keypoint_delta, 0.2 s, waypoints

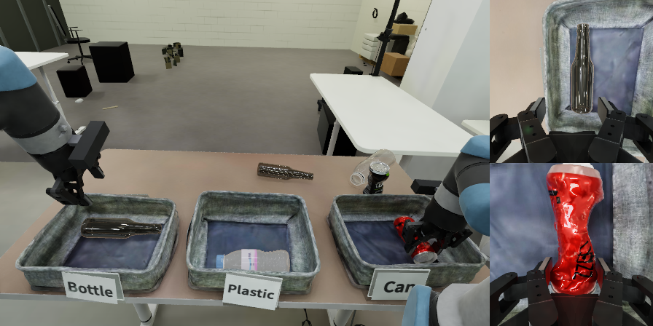R 448 509 384, -1 100 0, 100 1 -8, 49. L -327 359 419, 0 95 31, -1 31 -95, 61. Camera 552, 1 56 83, 100 -2 0

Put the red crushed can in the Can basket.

R500502498539500497461500503 L500500500
